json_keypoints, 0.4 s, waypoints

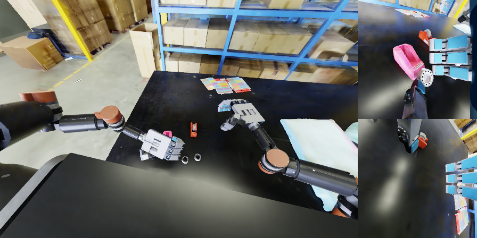R 573 -152 121, 5 18 -98, -98 19 -1, 99, tips -100 -46 146, -136 -163 144, -109 -182 141, -80 -198 138. L 381 137 28, 59 -6 -81, 19 -96 21, 26, tips -99 65 136, -97 112 134, -64 116 124, -36 126 115. Base. Head 12 52. Camera 129 13 650, 61 14 -78, 21 -98 -1
{"right": {"points": [567.0, -173.1, 238.8, 631.3, -163.3, 121.8, 514.7, -140.3, 120.0], "thumb": [-100.1, -46.2, 145.9], "index": [-135.7, -163.1, 143.6], "middle": [-108.7, -181.9, 140.8], "ring": [-80.1, -198.2, 138.4]}, "left": {"points": [310.9, 144.0, 124.6, 385.7, 114.8, 32.5, 377.0, 158.9, 22.9], "thumb": [-99.2, 65.0, 135.8], "index": [-97.3, 112.3, 133.7], "middle": [-63.9, 115.8, 124.2], "ring": [-35.7, 126.4, 115.4]}, "base": [0.0, 0.0, 0.000], "head": [0.201, 0.902]}

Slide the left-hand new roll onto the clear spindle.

{"right": {"points": [567.0, -172.9, 238.7, 632.3, -163.4, 121.7, 513.6, -139.9, 119.9], "thumb": [-100.0, -46.5, 145.7], "index": [-135.4, -162.8, 143.7], "middle": [-108.3, -181.4, 140.9], "ring": [-79.9, -197.9, 138.5]}, "left": {"points": [290.1, 141.2, 106.2, 385.5, 115.9, 34.3, 379.2, 159.3, 24.8], "thumb": [-99.5, 65.3, 135.6], "index": [-97.2, 112.2, 133.6], "middle": [-64.0, 116.0, 124.3], "ring": [-35.8, 126.6, 115.6]}, "base": [0.0, 0.0, 0.001]}
